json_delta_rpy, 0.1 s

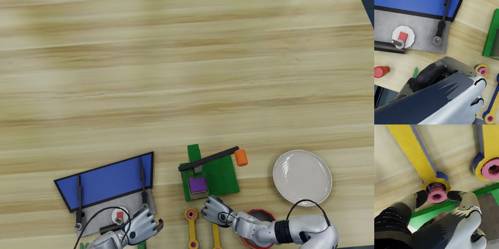R 239 -26 29, 35 -7 -93, 35 94 6, 24, tips 12 77 135, 13 113 134, -1 78 86, -15 79 84, -29 84 78. L 192 173 135, 28 5 -96, 37 -93 6, 59, tips -10 63 136, -14 138 132, 4 82 83, 18 84 81, 32 88 73. Camera 71 45 1030, 43 0 -90, -5 -100 -2

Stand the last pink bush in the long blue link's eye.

{"right": {"position": {"x": -0.2, "y": -0.1, "z": -1.3}, "grip": 0.00}, "left": {"grip": 0.68}}
